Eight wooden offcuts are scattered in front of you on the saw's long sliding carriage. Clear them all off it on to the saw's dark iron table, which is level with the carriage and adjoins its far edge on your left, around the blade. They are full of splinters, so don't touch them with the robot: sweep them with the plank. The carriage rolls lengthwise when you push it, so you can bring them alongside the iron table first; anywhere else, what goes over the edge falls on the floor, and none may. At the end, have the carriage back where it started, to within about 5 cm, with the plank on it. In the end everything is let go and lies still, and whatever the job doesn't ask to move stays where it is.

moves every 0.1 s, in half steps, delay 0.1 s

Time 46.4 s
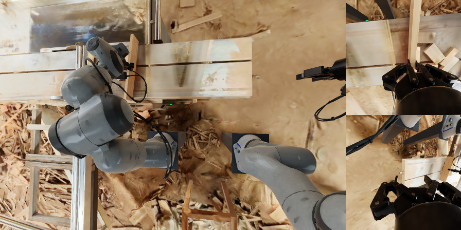C579 R605694292453588499412453501088e582591193 L390736327499600500401499511018e430596244

L518460497
L511452481500482500490
L494464464499464502490
L480488453499454502490
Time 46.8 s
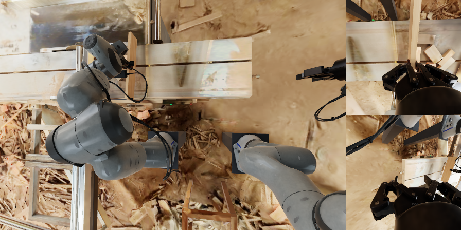C579 R605694292453588499412453501088e582591193 L392729325500600500400500501018e431594239

L478496458502450501490
L474500459502450501490
L474500459500450503490
L477498462499448502490
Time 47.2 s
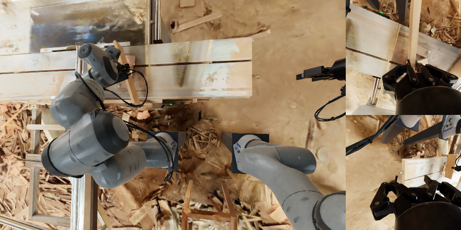C579 R605694292453588499412453501088e582591193 L387728316500600500407500464018e429592232

L478498465500448500490
L476498463502450501490
L476498461500448503490
L479498463500448503490
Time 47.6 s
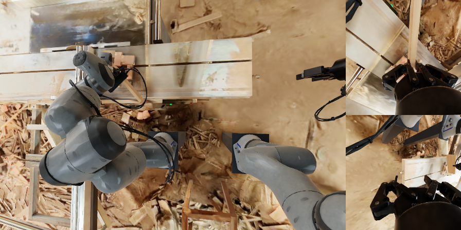C579 R605694292453588499412453501088e582591193 L382728309500600499428500430018e428591228

L476498463500450500490
L476500463502450501490
L477500462502448501490
L479498460500448503490
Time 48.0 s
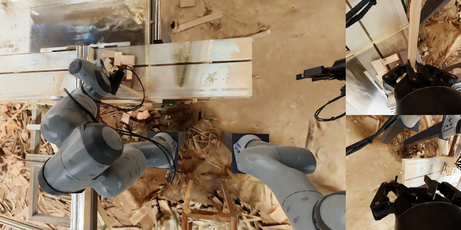C579 R605694292453588499412453501088e582591193 L377728301500600500461500408018e427590223

L474498459499448502490
L473504461499450502490
L475512462500452500490
L482534484502474501490
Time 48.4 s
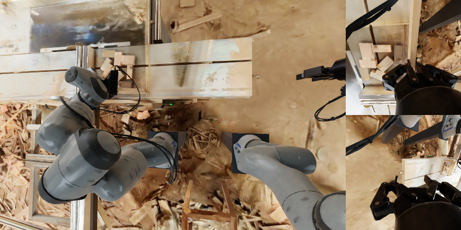C579 R605694292453588499412453501088e582591193 L373728294500600499495499400018e427590220

L489554509
L497542556
L498514585500504500490
L497490598
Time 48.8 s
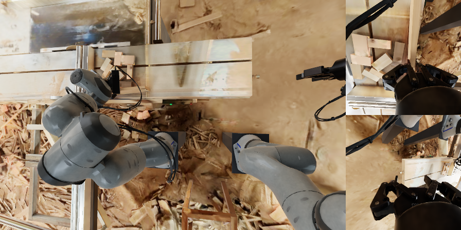C579 R605694292453588499412453501088e582591193 L370737298499600500506500400018e425592231

L498498588498504499490
L498504588
L498502594500504500490
L498498591
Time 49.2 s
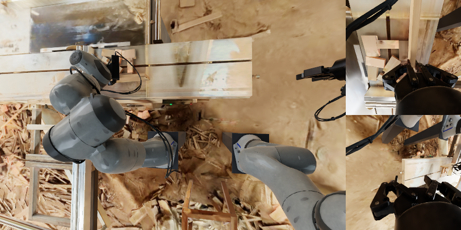C579 R605694292453588499412453501088e582591193 L370736318499600499502500400018e425597244

L497498590500504500490
L498500591
L498502591500504500490
L498500591
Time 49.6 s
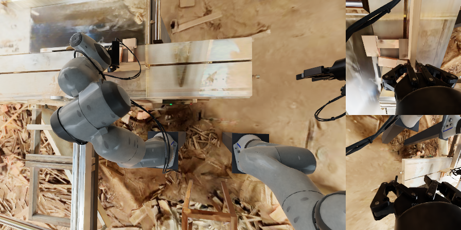C579 R605694292453588499412453501088e582591193 L370736337499600500499500400018e425603256

L498498591
L500498592498502499490
L498500591
L497500592
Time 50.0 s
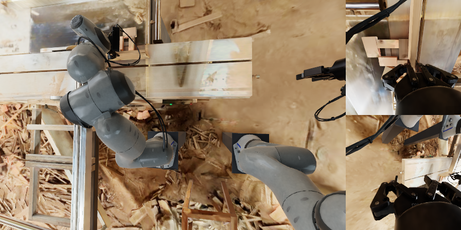C579 R605694292453588499412453501088e582591193 L370736356499600499497499400018e424612266

L497500592
L498500591500502500490
L499500589
L498498570
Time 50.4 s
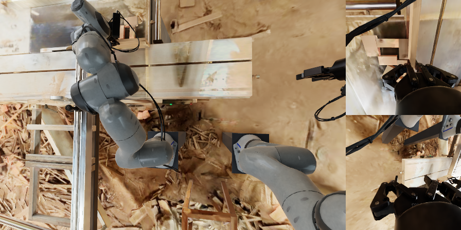C579 R605694292453588499412453501088e582591193 L370736374499600499496499400018e423624276

L497498553
L495498524
L498498509
hold
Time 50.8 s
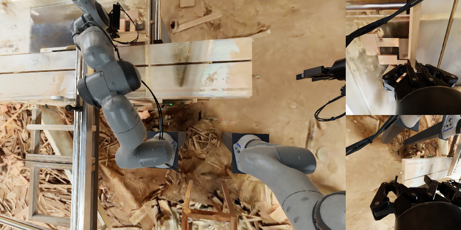C579 R605694292453588499412453501088e582591193 L370736383499600499496499400018e421632281

hold
hold
hold
hold
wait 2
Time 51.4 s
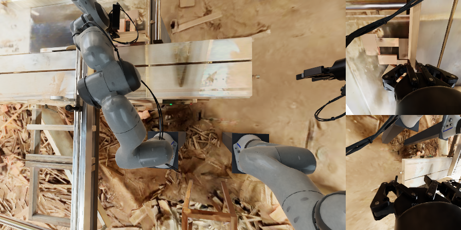C579 R605694292453588499412453501088e582591193 L370736383499600499496499400018e421631280

L503490479
L507480458
L514476425487500500490
L522480408476498500490
L524494405465494501490
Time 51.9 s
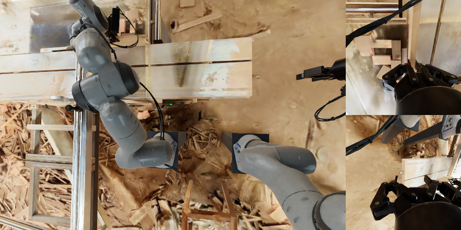C579 R605694292453588499412453501088e582591193 L372733372500600493497493400018e423624276

L526500412462492501490
L523504412457492500490
L522502416459494502490
L518502415457494500490
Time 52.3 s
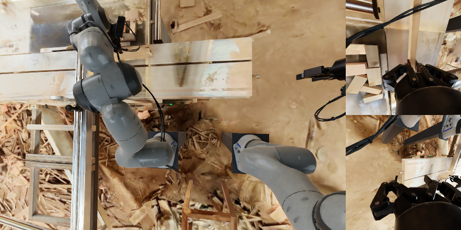C579 R605694292453588499412453501088e582591193 L378733353501594466502466406018e426622276

L518504415459494499490
L509510413459496499490
L504514413459500499490
L500518423462500499490
